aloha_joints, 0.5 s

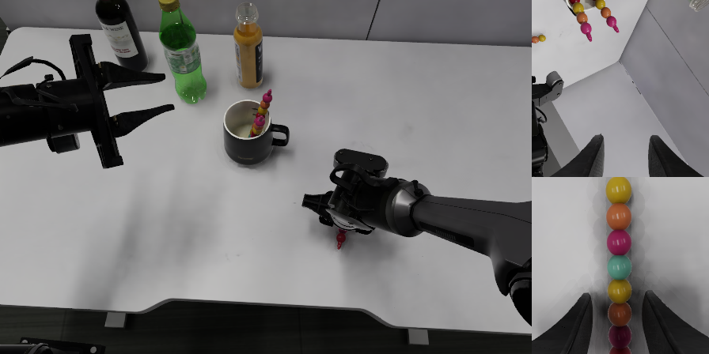R joints 44 111 -54 -28 35 77, 280 -119 23, 26 -9 -96, -22 -98 4, 33. L joints 3 73 -48 -78 56 -42, 312 153 295, 51 -78 -37, 80 26 55, 29. Camera 18 0 703, 43 3 -90, 7 -100 0
[0.047, 1.265, -0.833, -1.355, 0.984, -0.735, 0.29, 0.762, 1.941, -0.934, -0.487, 0.609, 1.350, 0.33]

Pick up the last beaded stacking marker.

[0.047, 1.265, -0.833, -1.355, 0.984, -0.735, 0.30, 0.743, 1.956, -0.918, -0.496, 0.562, 1.351, 0.30]
